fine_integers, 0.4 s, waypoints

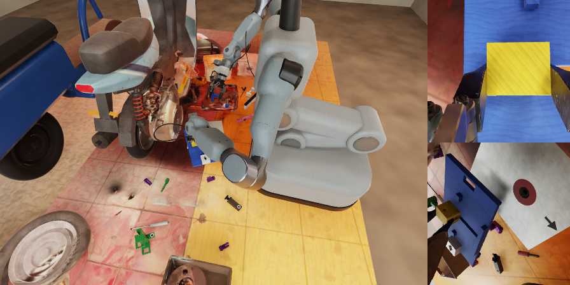R 327 -168 273, 18 68 -71, -41 -61 -68, 101. L 364 133 199, 24 -43 -87, -87 -50 1, 43. Camera 63 880 1126, 16 -63 -76, -97 -25 0
32668,-16790,27289,-22911,5875,-62,10140,36398,13339,19931,24279,-14009,6331,4279

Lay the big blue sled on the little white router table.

32676,-16807,27319,-22903,5873,-71,10140,39294,1183,18839,23026,-15710,6152,0
